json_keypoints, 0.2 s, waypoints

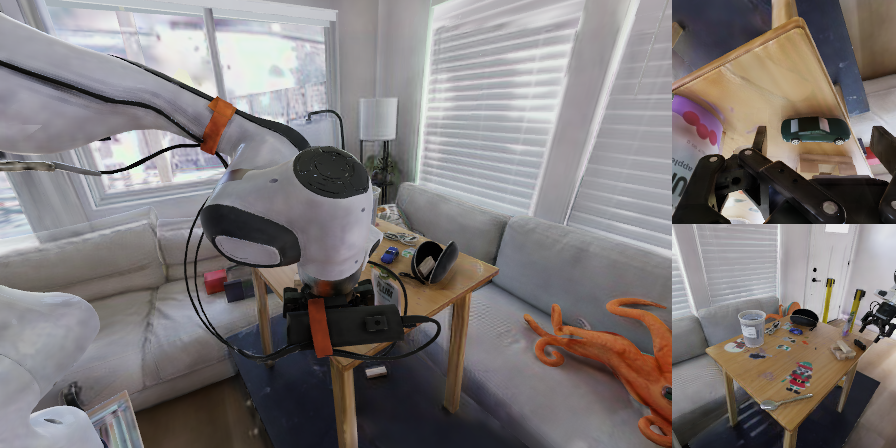R 402 -144 44, 29 36 -89, -79 61 -1, 88. Camera 124 -454 402, 64 66 -39, 71 -71 -2
{"arm": {"points": [367.0, -186.8, 150.0, 444.7, -176.9, 44.1, 359.1, -110.4, 43.0]}}

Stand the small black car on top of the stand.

{"arm": {"points": [368.9, -183.0, 148.2, 448.0, -167.0, 44.2, 360.9, -102.6, 44.3]}}
